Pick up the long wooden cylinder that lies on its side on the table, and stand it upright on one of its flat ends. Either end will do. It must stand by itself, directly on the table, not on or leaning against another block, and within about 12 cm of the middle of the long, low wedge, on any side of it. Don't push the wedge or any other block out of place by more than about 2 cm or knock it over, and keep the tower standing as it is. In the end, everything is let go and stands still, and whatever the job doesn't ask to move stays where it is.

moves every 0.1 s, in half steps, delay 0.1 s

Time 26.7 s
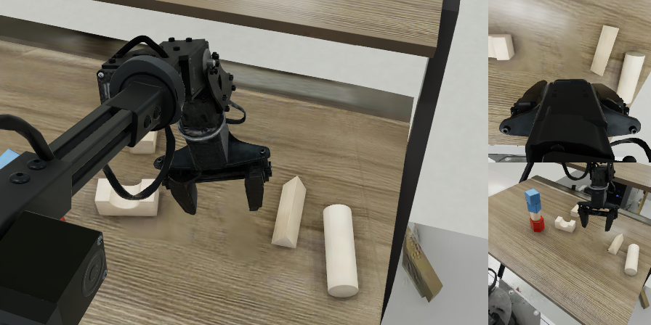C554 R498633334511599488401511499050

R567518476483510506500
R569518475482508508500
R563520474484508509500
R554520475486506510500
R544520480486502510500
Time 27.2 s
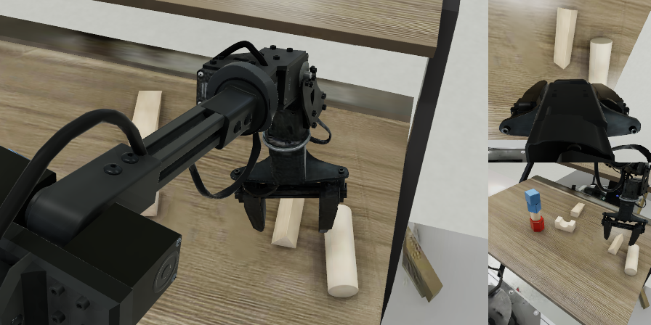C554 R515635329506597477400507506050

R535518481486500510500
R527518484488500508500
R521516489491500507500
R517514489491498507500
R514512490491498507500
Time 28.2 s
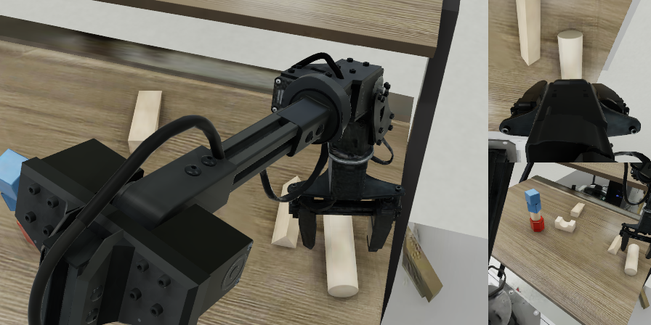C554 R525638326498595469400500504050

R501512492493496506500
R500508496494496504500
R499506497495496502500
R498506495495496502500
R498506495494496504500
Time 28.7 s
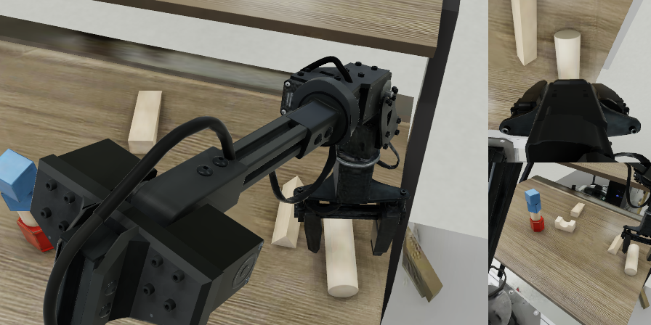C554 R525639326498595468400499504050

R498506495494496504500
R498506495495496502500
R497506497495496502500
R498506495495496502500
R498506495495496502500
R498506495495496502500
R497506497495496502500
R497506497495496502500
R498508495495496502500
R498508495495496502500
R498506495495496502500
R498506495495496502500
R498506495495496502500
R498506495495496502500
R498506495495496502500
R497506497
R496504499
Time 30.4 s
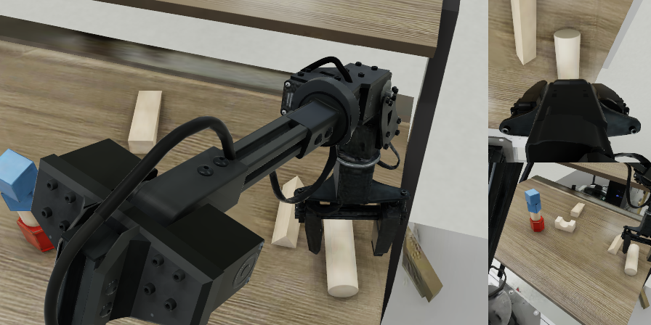C554 R525639326498594467400499503050

R496504499
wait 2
R498516499
R499528497
R500526500
R500524500
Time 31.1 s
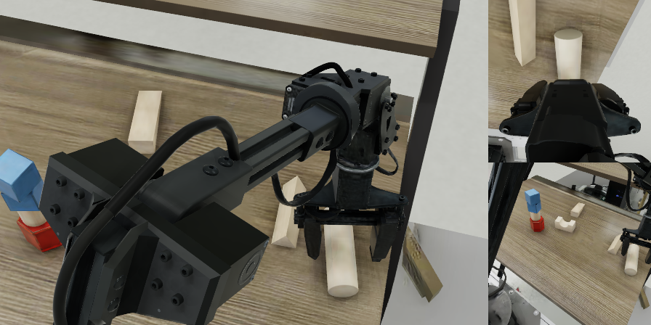C554 R525642325497594465400498503050

R500522500
R498522499
R500522500
R500518500
R498518499
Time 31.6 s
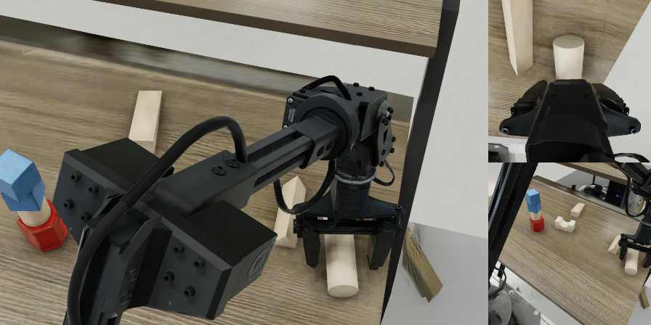C554 R525646325497594465400497502050

R500518500
R500514500500500500460
R498508499500502500460
R500504500503502499465
R500504500502502501472
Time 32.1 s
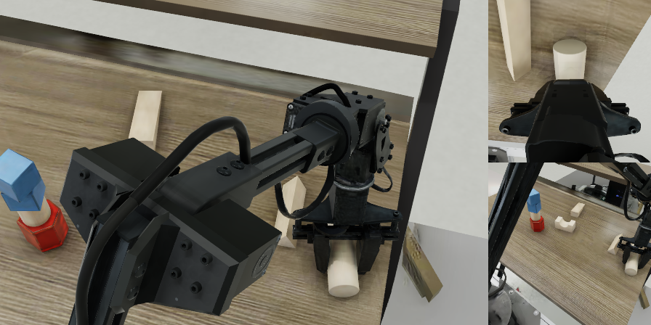C554 R525648325497593465400497501029

R500504500500502500472
R499504502503502499472
hold
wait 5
R500488500507504494490
R502474501515506488490
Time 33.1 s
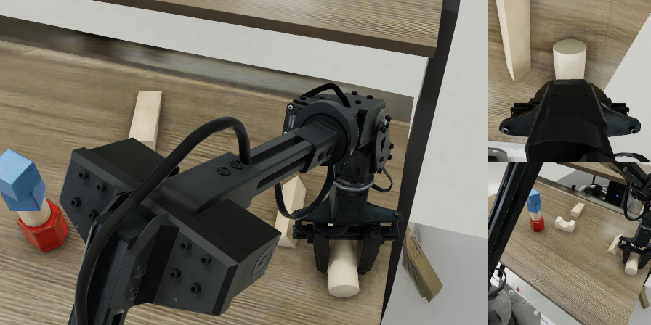C554 R525648325497594466400498502029

R501458503523510485490
R499448504528514483490
R498438512533512480490
R492438516536512484490
R480450525537508486490
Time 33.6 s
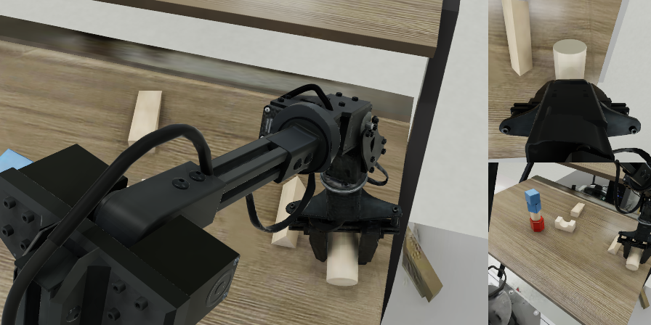C554 R525641326508599485401510512029

R471458532537504486490
R461468541538500491490
R452474548540496491490
R446478554537492492490
R443478556536490494490
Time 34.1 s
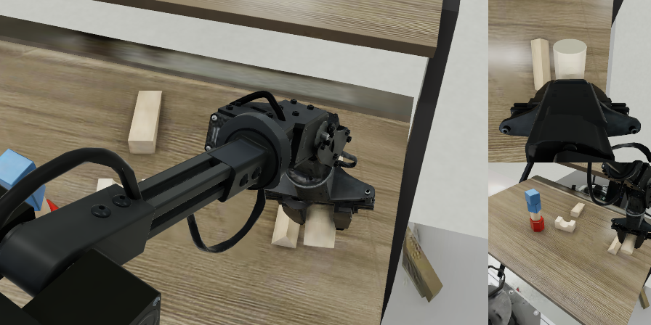C554 R519636334518597517403515521029

R439478561538488495490
R435480559538488495490
R435482559537486497490
R433484560537486497490
R436486557536488496490
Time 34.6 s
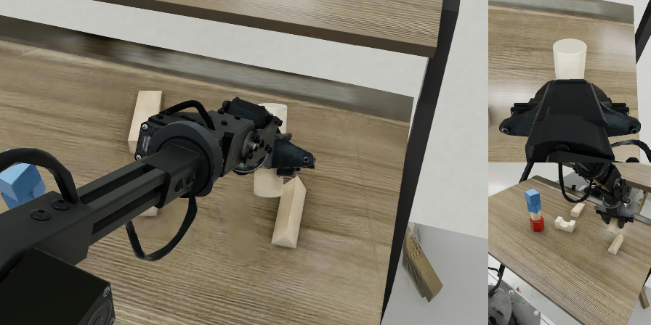C554 R505633349521583552403513518029

R435488555535488498490
R442502547535488498490
R449514539532490499490
R462520522516494504490
R471522515512494502490
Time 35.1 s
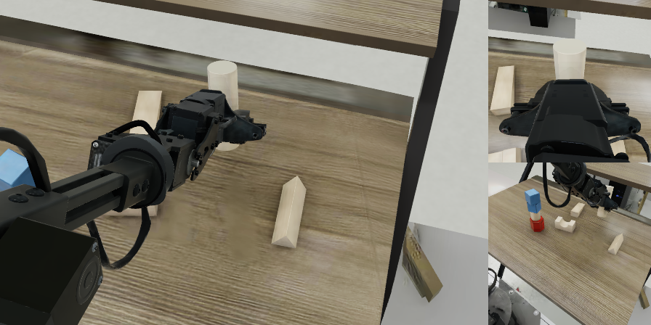C554 R496631359519563575402509518029

R477518517519496501490
R480524514517498500490
R481520510510498502490
R487518506509498503490
R490514505516500504490
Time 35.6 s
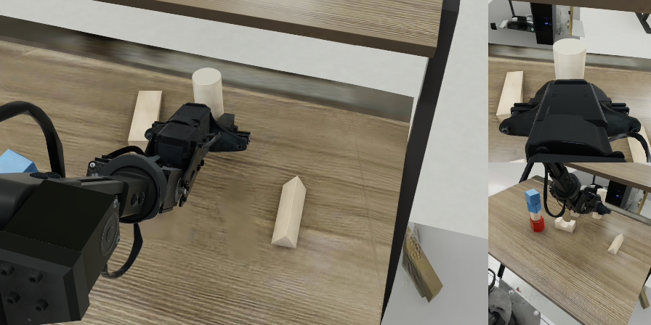C554 R492635362518551584402506518029

R490518503515500501490
R492520504515500501490
R492514504508500501490
R493510502507500503490
R492504504514500503490
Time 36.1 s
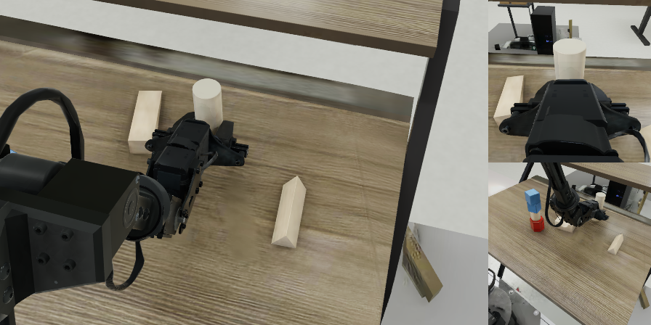C554 R492638363519538591402502520029

R492506504508500501490
R493508502
R494502504
R495500502
R494498504
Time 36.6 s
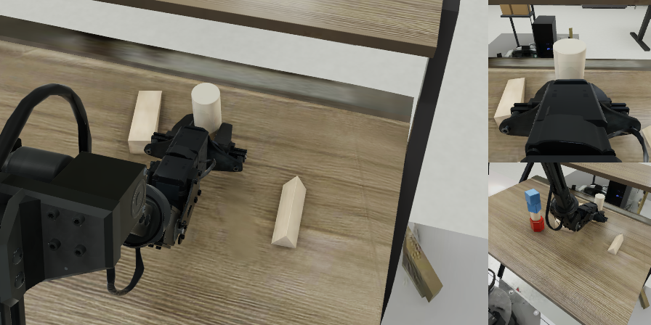C554 R491639363519535592402500520029

R496498505
R494498504
R494498504
R497498503
R497498503
R494498504
R494498504
R497498503
R497498503
R494498504
R496498505
R497498503
R494498504
R494498504
R497498503
R497498503
R494498504
R494498504
R497498503
R497498503
R494502504
R496506505
R497510503
R494510504
R496510505
R496510505
R496508505
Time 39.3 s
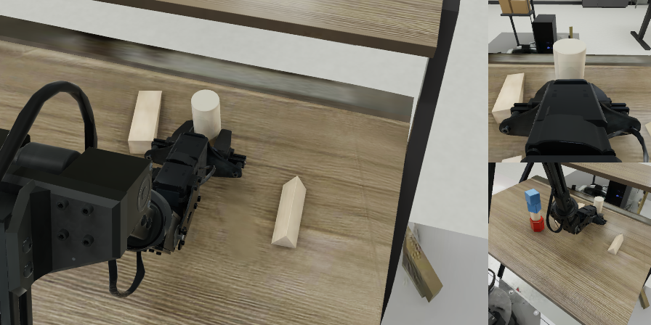C554 R491642362519535592402500520029

R497510503
R496512505
R496514505
R500500500500500500490
R500500500
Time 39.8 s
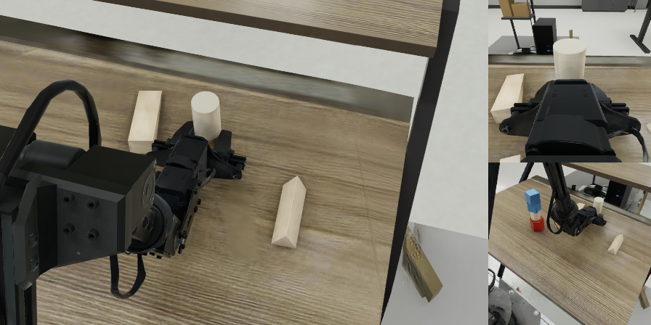C554 R491642362519533593402500520029

hold
R499502504
R499502504500500500522
R499502504500500500522
R499502504498500499518
hold
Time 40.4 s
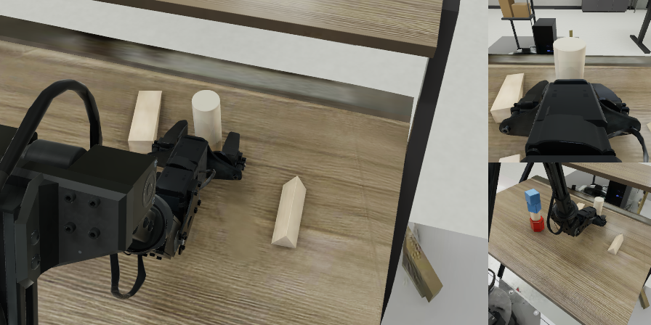C554 R491642362519532593402500520049

R499500504
R500500504
R500500504
R497488490
R494474476
R490448464
R491416462
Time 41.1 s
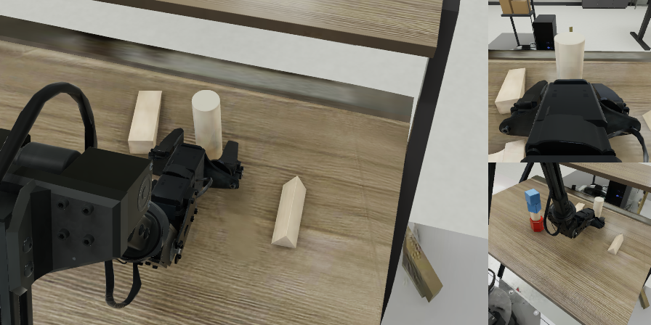C554 R490641359519534592402500520049

R493416472
R496426483
R498456495
R499480497
R498494499
